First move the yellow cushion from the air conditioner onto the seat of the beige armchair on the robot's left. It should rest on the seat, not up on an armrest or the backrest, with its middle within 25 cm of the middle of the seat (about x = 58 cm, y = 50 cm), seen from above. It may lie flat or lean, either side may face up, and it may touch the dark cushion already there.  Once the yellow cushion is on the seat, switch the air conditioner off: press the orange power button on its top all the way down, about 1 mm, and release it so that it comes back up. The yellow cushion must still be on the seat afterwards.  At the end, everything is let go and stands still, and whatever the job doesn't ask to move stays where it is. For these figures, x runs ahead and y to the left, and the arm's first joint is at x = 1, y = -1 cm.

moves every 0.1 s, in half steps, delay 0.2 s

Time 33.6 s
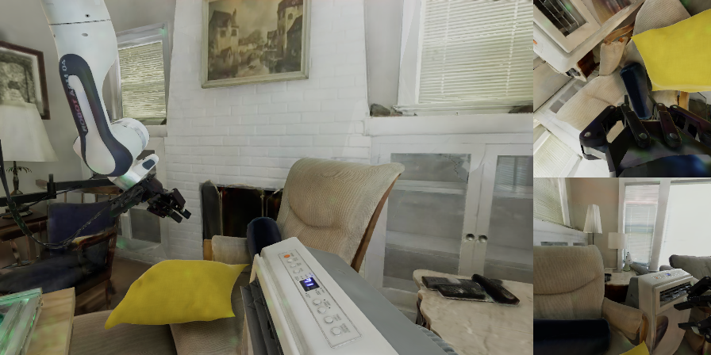C508 R440560450562571532424545547035e404422360

R563466431502528520495
R562474434501526518495
R566478433502526520500
R569482430504528520500
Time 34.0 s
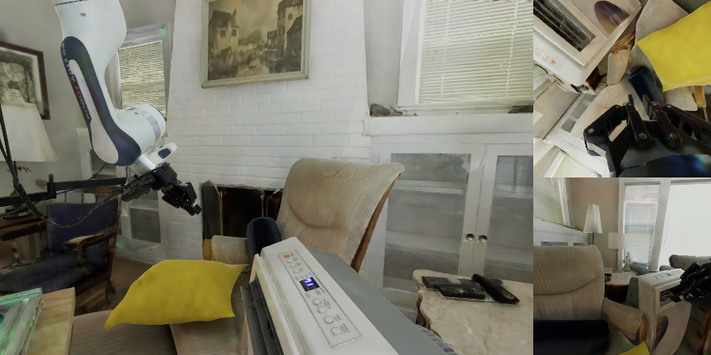C508 R451554444558577525428535560024e408418352

R564484433504526520500
R565484431504526520492
R565484431504528520492
R562486434503526518494
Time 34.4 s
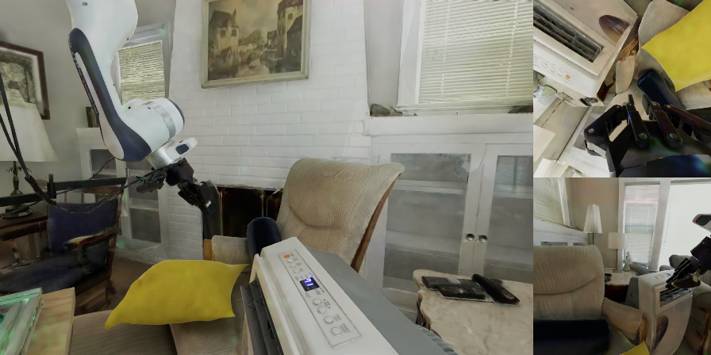C508 R462553437553583519435526571023e412416348

R562486434502526520500
R563488431502528520500
R558488435502526520500
R560488434504526520492
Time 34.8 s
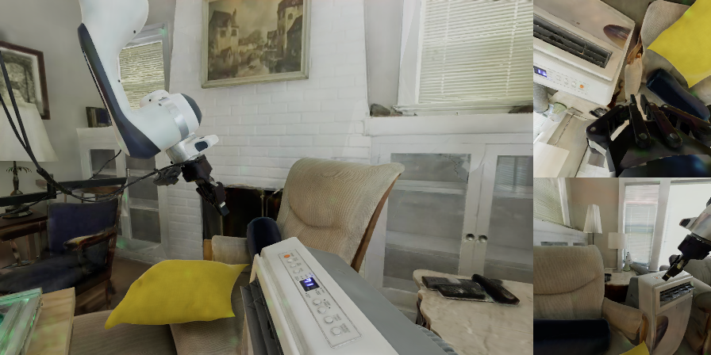C508 R474551430547588513444518581015e415416345

R559488432504526520492
R556488435504524520494
R556488435502526520500
R558490437502526520500
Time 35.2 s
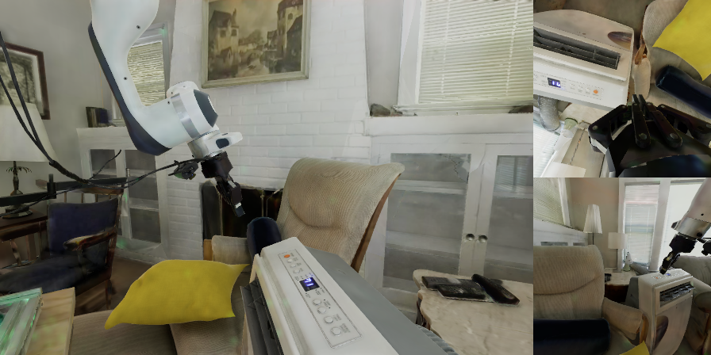C508 R486550423539592509456510589007e418415343

R554490442501524518500
R559496445501524518493
R559506447499524519493
R553512453497520518494
